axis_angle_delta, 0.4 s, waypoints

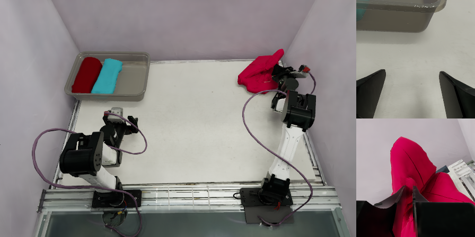R 622 -466 108, 97 -18 17, -5 -80 -60, 9. L 351 291 67, 98 -12 -18, -11 -99 9, 82. Camera -174 27 956, 51 2 -86, -1 -100 -3

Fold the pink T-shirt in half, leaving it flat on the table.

right position: -0.1 0.4 0.4; rotation: -0.56 -0.44 0.70 0.6; gripper: 0.0
left position: 0.0 0.0 0.0
